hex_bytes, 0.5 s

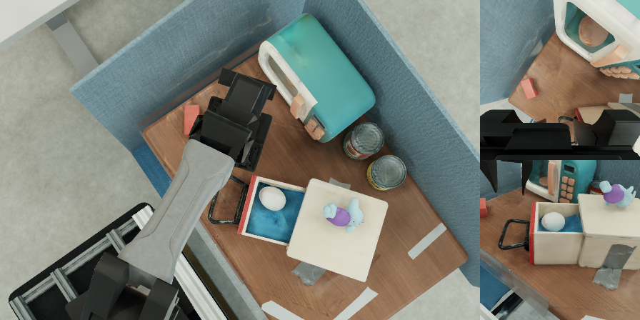R -21 924 140, 6 97 24, 95 2 -32, 58. Camera 1029, 0 99 14, 100 0 0

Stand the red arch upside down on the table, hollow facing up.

8D55BA8D187875F5EE374
